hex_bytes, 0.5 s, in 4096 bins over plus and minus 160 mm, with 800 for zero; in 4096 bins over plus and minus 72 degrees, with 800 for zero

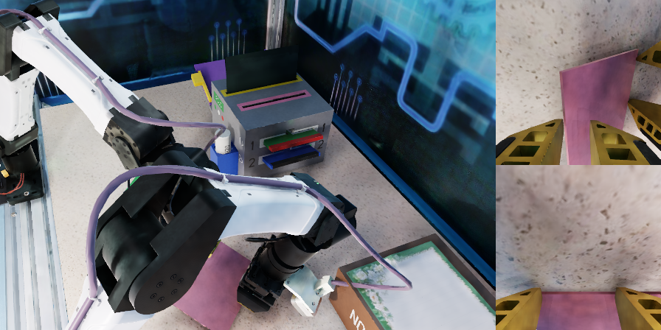R 35 645 400, -33 93 16, -42 1 -91, 55. L -58 606 439, 36 92 -16, 83 -40 -39, 18. Camera 658, 2 67 74, 100 -3 0

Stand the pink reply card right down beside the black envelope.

8008008008008008006B47FB80C7FF7FD805801CF2
